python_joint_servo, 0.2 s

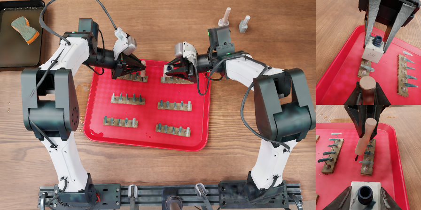R joints 14 118 68 -7 -62 -51, 384 -16 84, 6 91 -40, 99 -9 -6, 28. L joints -3 123 85 -50 65 66, 390 80 102, -3 -91 -42, -93 -13 35, 13. Camera 20 34 891, 29 -1 -96, -3 -100 0
right.servo_j([0.237, 2.064, 1.179, -0.119, -1.076, -0.883])
right.gripper.move(0.028)
left.servo_j([-0.045, 2.155, 1.483, -0.867, 1.128, 1.152])
left.gripper.move(0.013)

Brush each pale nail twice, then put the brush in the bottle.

right.gripper.move(0.000)
left.servo_j([-0.049, 2.145, 1.491, -0.812, 1.117, 1.073])
left.gripper.move(0.000)
